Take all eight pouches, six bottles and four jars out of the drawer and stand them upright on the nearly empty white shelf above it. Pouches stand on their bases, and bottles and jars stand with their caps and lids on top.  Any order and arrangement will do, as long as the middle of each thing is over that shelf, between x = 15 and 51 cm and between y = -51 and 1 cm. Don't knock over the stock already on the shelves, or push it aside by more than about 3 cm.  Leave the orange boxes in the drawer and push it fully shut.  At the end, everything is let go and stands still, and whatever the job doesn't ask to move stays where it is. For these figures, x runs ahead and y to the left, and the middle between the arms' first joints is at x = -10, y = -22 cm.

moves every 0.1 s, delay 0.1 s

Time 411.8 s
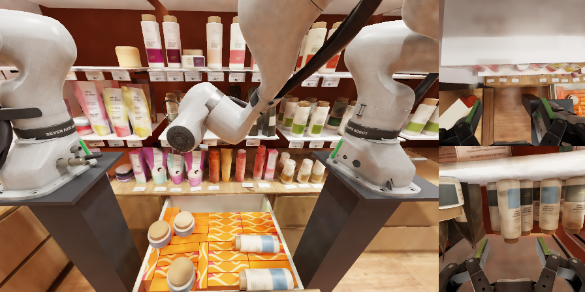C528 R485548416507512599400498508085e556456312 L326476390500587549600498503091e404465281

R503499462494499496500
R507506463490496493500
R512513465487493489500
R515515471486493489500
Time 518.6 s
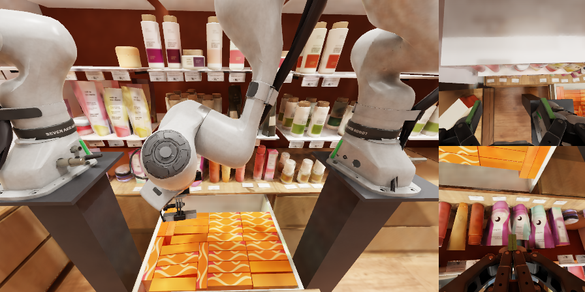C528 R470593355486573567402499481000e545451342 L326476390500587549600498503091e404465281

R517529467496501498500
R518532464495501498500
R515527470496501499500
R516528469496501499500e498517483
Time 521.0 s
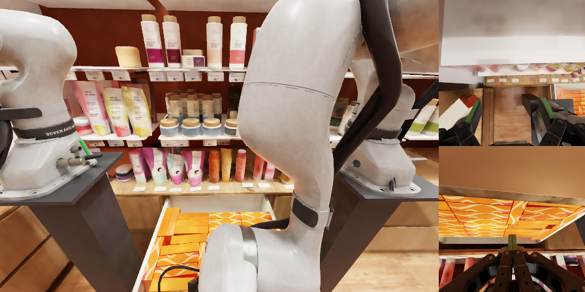C528 R496639307487579559402499480000e545486318 L326476390500587549600498503091e404465281

R519527470498502498500
R521530466498502498500
R517523473499502498500
R518526474499502498500
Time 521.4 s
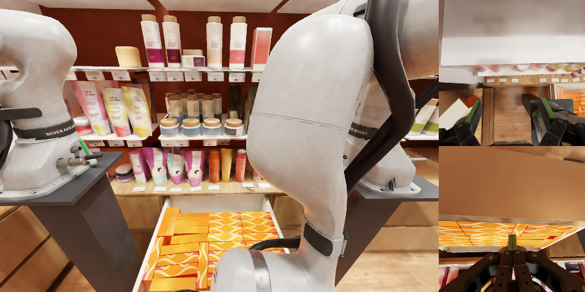C528 R501647299487580558402499480000e547494314 L326476390500587549600498503091e404465281

R518526476498502498500
R517526477498502498500e514528488
R516523480498502498500e513525489
R513521484
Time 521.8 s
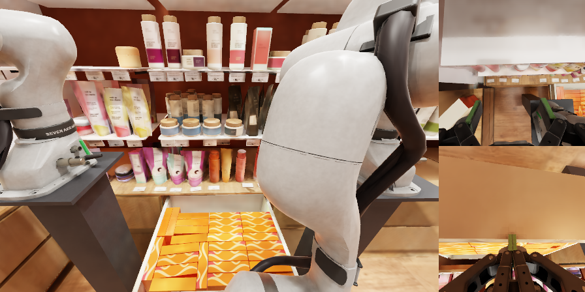C528 R505654294488581558402499481000e550501312 L326476390500587549600498503091e404465281

R510518488
R508516492
R507514494
R506512495
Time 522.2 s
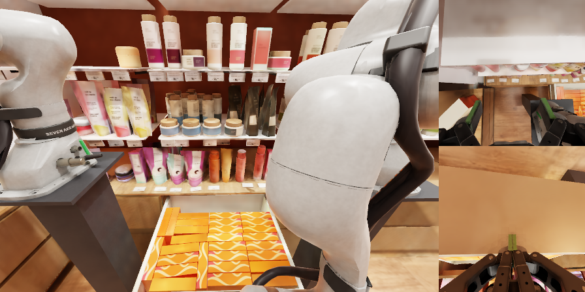C528 R507659292488581558402499480000e552507310 L326476390500587549600498503091e404465281

R506511494
R506510493
R507510493
R506508493
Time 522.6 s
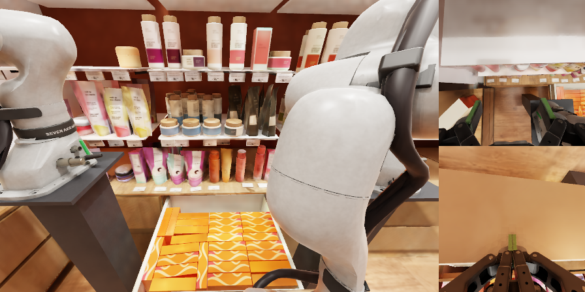C528 R508661292488581557402499481000e553509310 L326476390500587549600498503091e404465281

R505505494
R504503494
R504501495
R504500495
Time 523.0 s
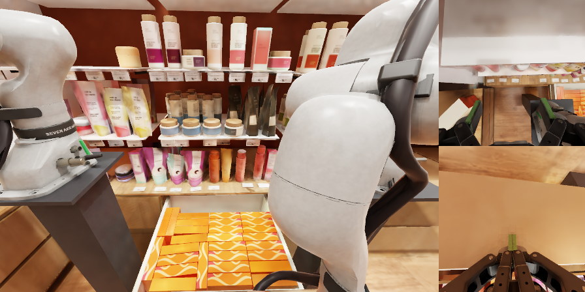C528 R509663292488581557402499481000e554511310 L326476390500587549600498503091e404465281

R504500495
R503500495
R501500496
hold
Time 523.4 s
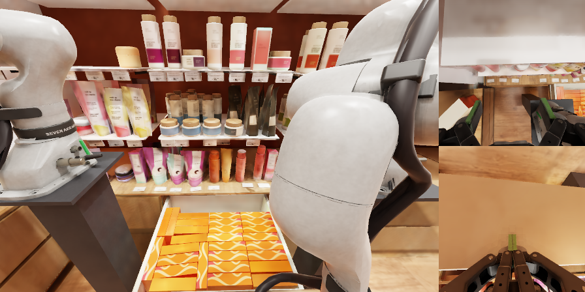C528 R510663291489581557402499482000e554511310 L326476390500587549600498503091e404465281

hold
hold
hold
hold
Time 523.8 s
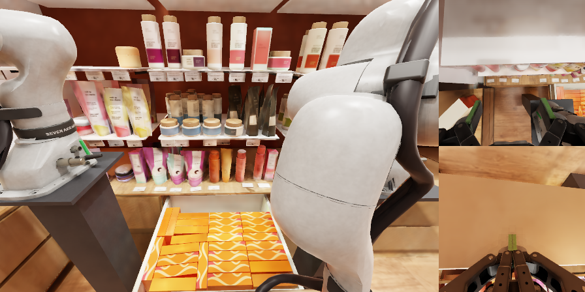C528 R509663291489581557402500481000e554511309 L326476390500587549600498503091e404465281

hold
hold
R500501509
R500501518
R501500526
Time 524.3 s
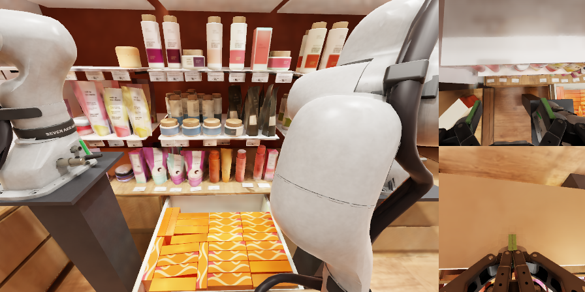C528 R509663292488581557402499481000e554511310 L326476390500587549600498503091e404465281

R503499532
R503496540
R502493546
R502489545
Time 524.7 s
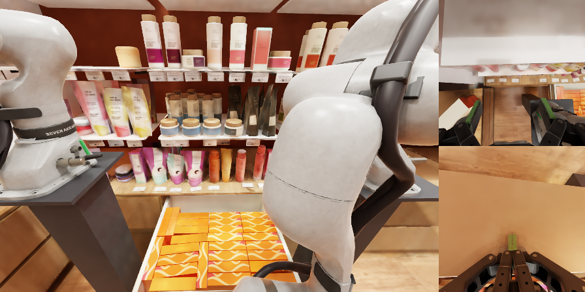C528 R508666297490584554402500481000e552510312 L326476390500587549600498503091e404465281

R502487557504501501500
R502487567505501501500
R503487563505501501500e488473508
R503486568505501501500e488473508
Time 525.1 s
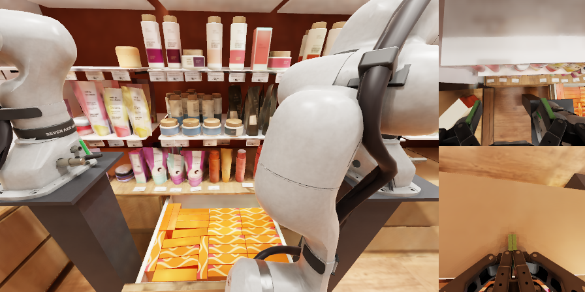C528 R508666305490584553402501480000e550507314 L326476390500587549600498503091e404465281

R503485571505501502500
R504485560505502502500
R504484560504502502500
R505484559504501501500
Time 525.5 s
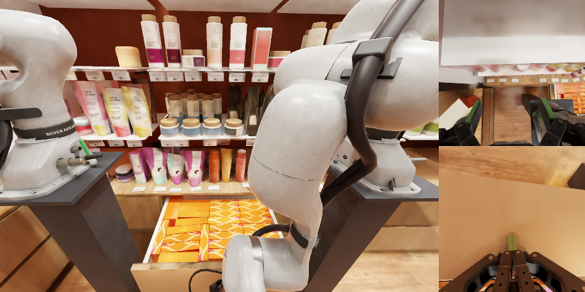C528 R508667320490583555402501481000e548505316 L326476390500587549600498503091e404465281

R505484547
R505484548
R505484550
R506484540
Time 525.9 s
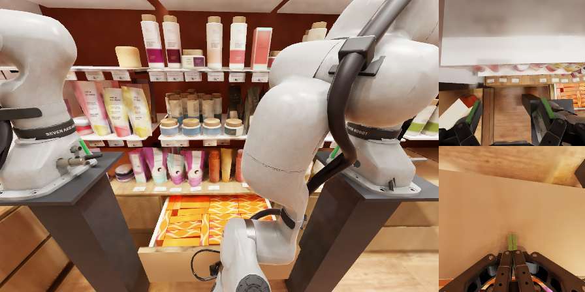C528 R507667333490582556402501480000e546504319 L326476390500587549600498503091e404465281

R507484544
R507484549
R507484543
R507484548
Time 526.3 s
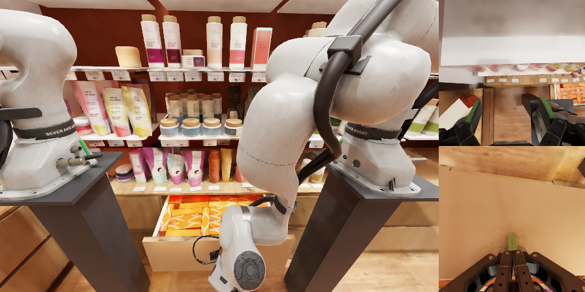C528 R507667343489583555402500480000e544503322 L326476390500587549600498503091e404465281

R507484554
R507484547
R507484553
R507485557502502501500
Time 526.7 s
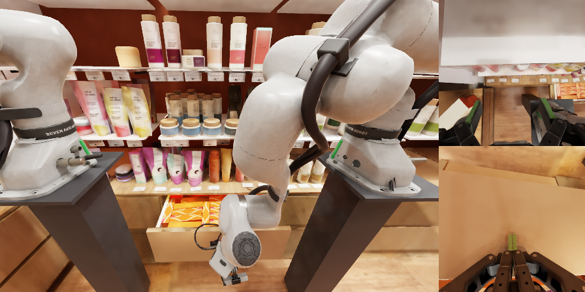C528 R507666353489583555402500480000e543503325 L326476390500587549600498503091e404465281

R508486549502502501500
R508486553502502500500
R508487557503502500500
R509489546502502500500
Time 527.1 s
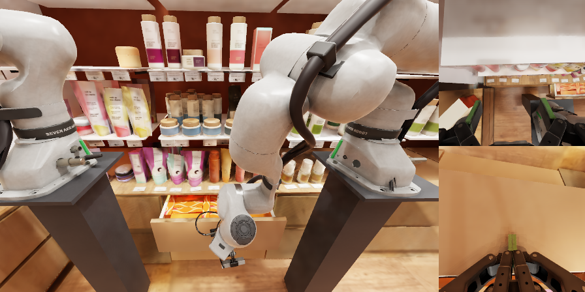C528 R506665364489583555402500479000e541502328 L326476390500587549600498503091e404465281

R510491546502502500500
R510492546502502500500
R511494546
R511495547
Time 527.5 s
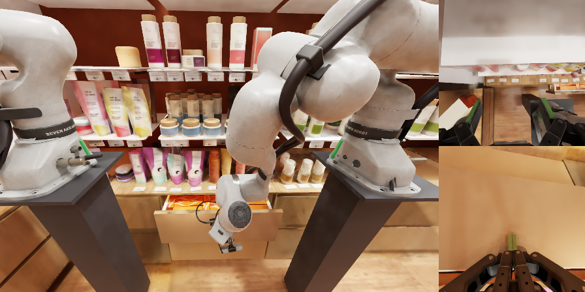C528 R505664374489583555402500480000e540503331 L326476390500587549600498503091e404465281

R511495545e493499520
R511496544e493499522
R511496542502502501500
R510497540
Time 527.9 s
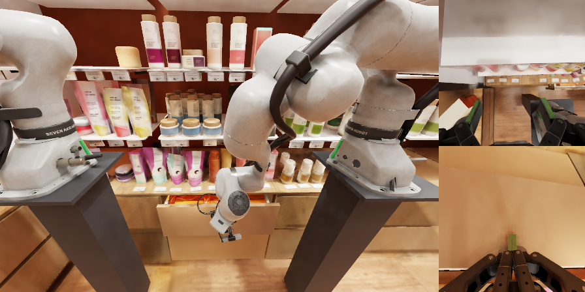C528 R506663384489583555402500480000e539503335 L326476390500587549600498503091e404465281

R509498531e495499517
R509499527e496499516
R508499523
R507499516
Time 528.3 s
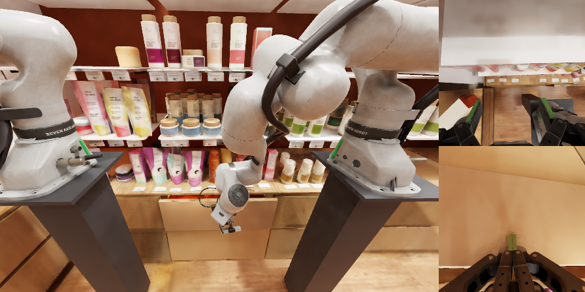C528 R506663391489582556402501480000e538504339 L326476390500587549600498503091e404465281

R506500515
R506500514
R506500515e497498514
R506500517e496498516
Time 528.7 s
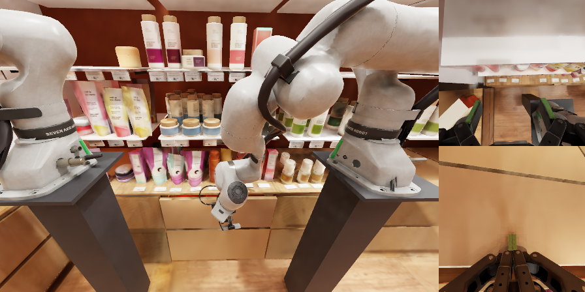C528 R506663393489582556402501480000e537504342 L326476390500587549600498503091e404465281

R506499519
R507499522
R507498522501503501500
R507498520502502501500
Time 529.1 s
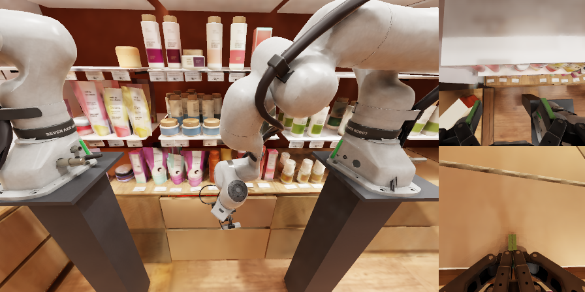C528 R506663394489583555402500480000e537504344 L326476390500587549600498503091e404465281

R507498517
R507498514e497496511
R507498512e498496510
R507498511
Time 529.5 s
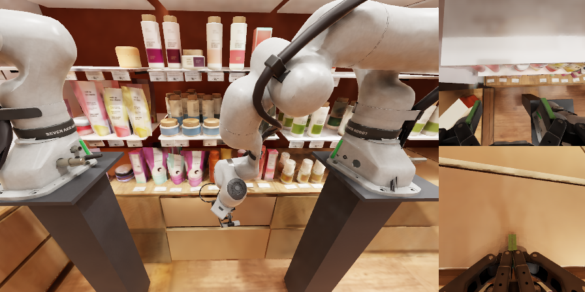C528 R506663396489583555402500480000e536504345 L326476390500587549600498503091e404465281

R507497511
R506496511
R505495511
R506495496
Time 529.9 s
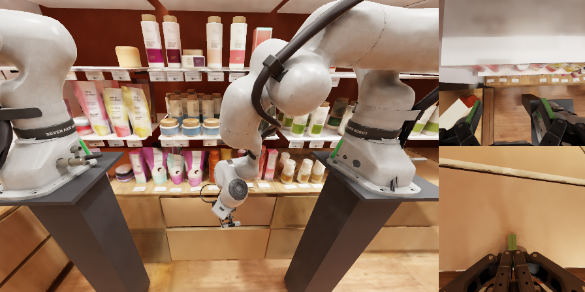C528 R507664396488583555402500480000e536504346 L326476390500587549600498503091e404465281

R506495481
R506495480
R506488468500502500540
R505480460500502499540e498472486
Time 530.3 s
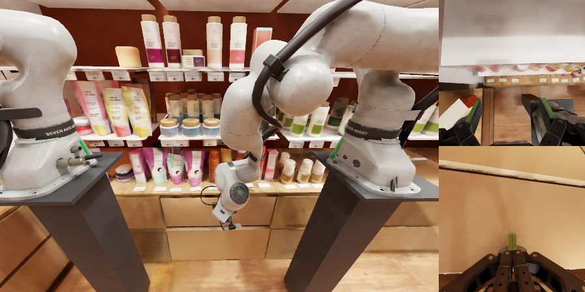C528 R507665393488582556402499480001e536503345 L326476390500587549600498503091e404465281

R505477462500502499540e498470486
R507463458501502499540
R510452457501501498540
R511442454501501497540
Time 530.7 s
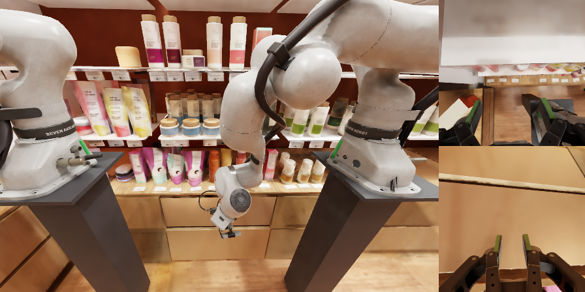C528 R505661382487582556402497481050e536498342 L326476390500587549600498503091e404465281

R513435451501501497540
R514432450501501497529
R516432451501500496517
R517447466500500496500
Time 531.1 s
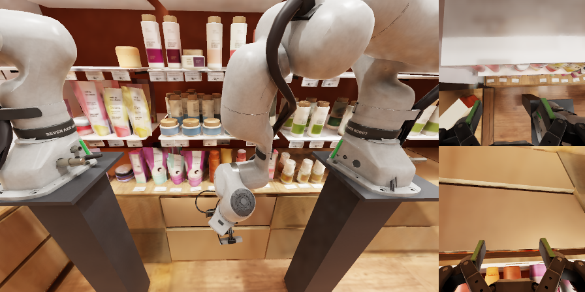C528 R504647369487582556402497481091e537485336 L326476390500587549600498503091e404465281

R517463480500500496500
R517477492500501496500
R516487498501501496500
R514491497501501497500
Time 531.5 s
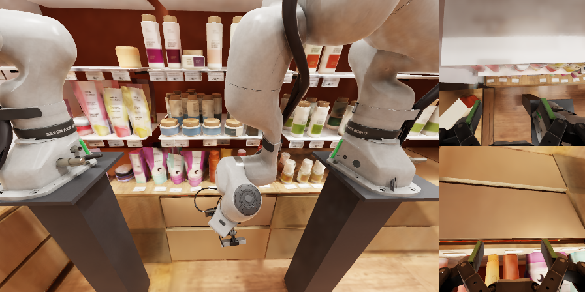C528 R506640365487582556402498481091e539476334 L326476390500587549600498503091e404465281

R511491496
R508491495
R505491495
R502492496
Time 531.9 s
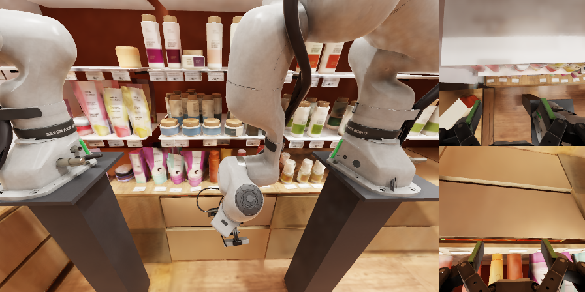C528 R508639364489582557402500482091e539475334 L326476390500587549600498503091e404465281

R500495498
hold
hold
R500503501
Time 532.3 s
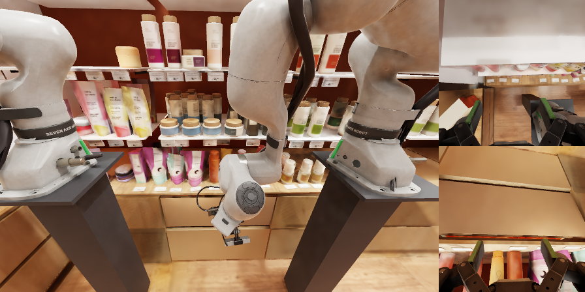C528 R509637364489582557402500482091e539473333 L326476390500587549600498503091e404465281

R499503501
R499503501
R499503501
R499503501
R499503501
R499503501
R499503501
R499503501
R499503501
R499503500
R499503500
R498503499
R498502499
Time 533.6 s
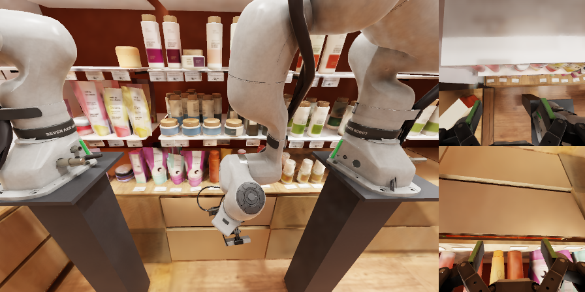C528 R509637364490581557402500481091e539473333 L326476390500587549600498503091e404465281

R498502499
R499501499
hold
hold
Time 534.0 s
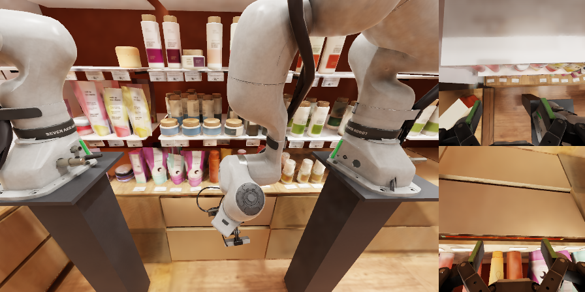C528 R509638364489581557402500481091e539474333 L326476390500587549600498503091e404465281

hold
hold
hold
hold
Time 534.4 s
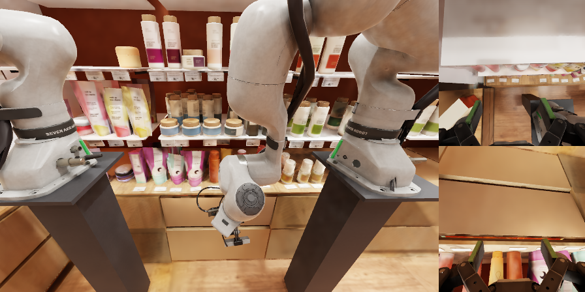C528 R508638364489581557402500481091e539474333 L326476390500587549600498503091e404465281

hold
hold
hold
hold
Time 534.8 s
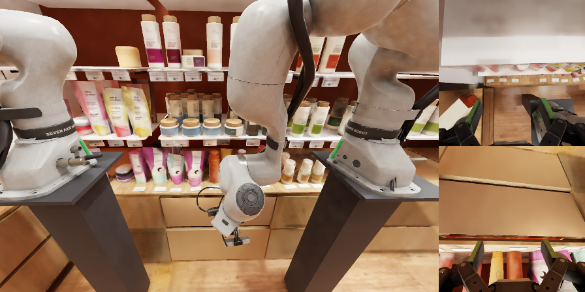C528 R508638364489581557402500482091e539474333 L326476390500587549600498503091e404465281

hold
hold
hold
hold
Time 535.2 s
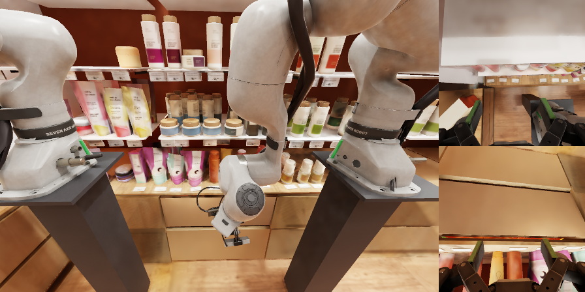C528 R508638364489581557402500482091e539474333 L326476390500587549600498503091e404465281

done
